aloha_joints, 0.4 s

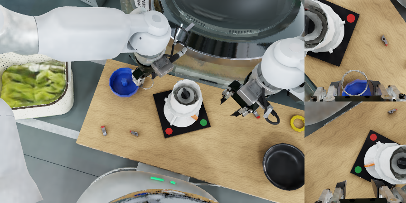R joints 43 45 -80 104 10 2 -71, 418 -118 420, -6 17 -98, 54 83 11, 41. L joints -40 -56 89 -94 -12 19 67, 464 136 355, 0 4 -100, -79 62 2, 46. Camera 105 22 1264, 31 8 -95, 26 -97 0
[-0.697, -0.969, 1.557, -1.646, -0.210, 0.329, 1.174, 0.47, 0.748, 0.782, -1.396, 1.814, 0.183, 0.039, -1.233, 0.42]

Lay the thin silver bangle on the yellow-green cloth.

[-0.709, -0.867, 1.600, -1.681, -0.167, 0.296, 1.156, 0.42, 0.770, 0.849, -1.446, 1.784, 0.150, 0.150, -1.193, 0.41]
